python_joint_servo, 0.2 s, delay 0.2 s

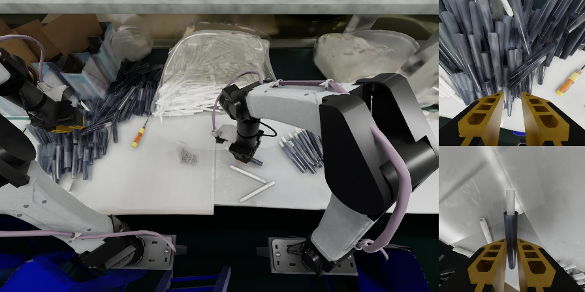R joints 30 110 71 -57 0 -32, 273 -68 30, -8 -5 -100, 89 -46 -5, 11. L joints 36 113 92 -63 3 19, 326 459 100, 12 2 -99, 29 -96 1, 25. Camera 11 2 573, 48 2 -88, 2 -100 -1
right.servo_j([0.532, 1.916, 1.247, -0.998, 0.008, -0.559])
right.gripper.move(0.011)
left.servo_j([0.628, 1.966, 1.605, -1.102, 0.060, 0.332])
left.gripper.move(0.025)

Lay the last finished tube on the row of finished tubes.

right.servo_j([0.124, 1.682, 1.297, -1.130, -0.002, -0.557])
right.gripper.move(0.000)
left.servo_j([0.268, 1.585, 1.216, -1.082, -0.002, 0.344])
left.gripper.move(0.024)
